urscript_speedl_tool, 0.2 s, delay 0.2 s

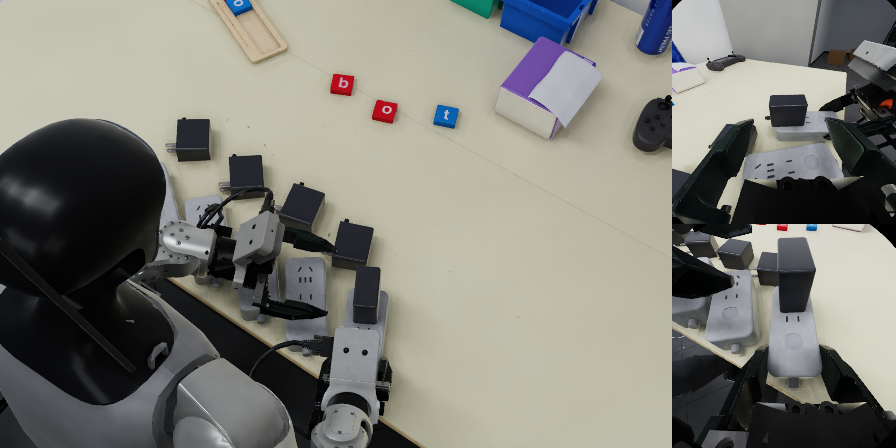R 28 944 382, 14 58 81, 99 -3 -15, 50. L -16 885 460, 97 22 -12, -13 0 -99, 81. Camera 966, 0 85 52, 100 0 0

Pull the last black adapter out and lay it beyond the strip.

speedl(in_tool([0.009, 0.005, 0.000, -0.03, 0.03, -0.01]), a=5) # right
rq_move(136) # right
speedl(in_tool([0.000, 0.000, 0.000, 0.02, -0.02, 0.03]), a=5) # left
rq_move(3) # left
